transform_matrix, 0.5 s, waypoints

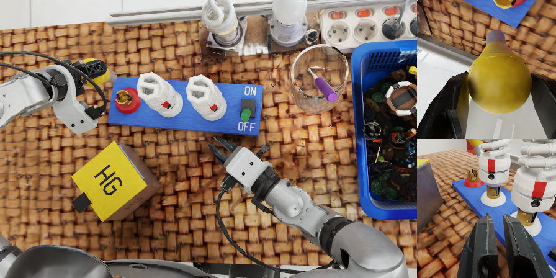R 249 -72 96, 60 78 -18, 79 -61 -1, 9. L 373 157 140, 46 -16 -87, -26 92 -30, 52. Camera 145 -202 853, 15 19 -97, 4 -98 -18
right matrix: 0.117 0.792 0.599 0.249 0.138 -0.610 0.780 -0.072 0.984 -0.009 -0.180 0.096; gripper: 0.009
left matrix: -0.850 -0.255 0.462 0.373 -0.362 0.918 -0.160 0.157 -0.383 -0.303 -0.873 0.140; gripper: 0.052

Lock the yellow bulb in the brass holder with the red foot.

right matrix: 0.118 0.792 0.599 0.249 0.138 -0.610 0.780 -0.072 0.983 -0.010 -0.181 0.096; gripper: 0.008
left matrix: -0.912 -0.126 0.389 0.362 -0.184 0.976 -0.114 0.142 -0.366 -0.176 -0.914 0.142; gripper: 0.041
